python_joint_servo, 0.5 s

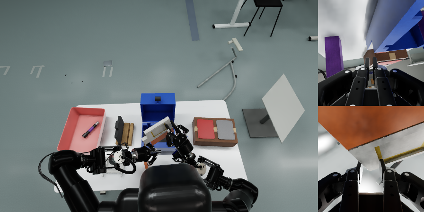R joints 19 -22 34 107 33 35 21, 379 -52 352, 69 52 50, -66 74 15, 31. L joints -74 38 17 -109 -62 -1 -3, 305 7 132, 24 -78 -58, 97 17 17, 9. Camera 32 2 1157, 49 -1 -87, -3 -100 -1
right.servo_j([0.332, -0.378, 0.589, 1.871, 0.579, 0.618, 0.373])
right.gripper.move(0.031)
left.servo_j([-1.291, 0.665, 0.305, -1.903, -1.089, -0.023, -0.056])
left.gripper.move(0.009)

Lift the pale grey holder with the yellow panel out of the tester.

right.servo_j([0.333, -0.378, 0.588, 1.870, 0.579, 0.618, 0.371])
right.gripper.move(0.000)
left.servo_j([-1.070, 1.003, 0.268, -1.925, -1.194, -0.576, 0.155])
left.gripper.move(0.044)
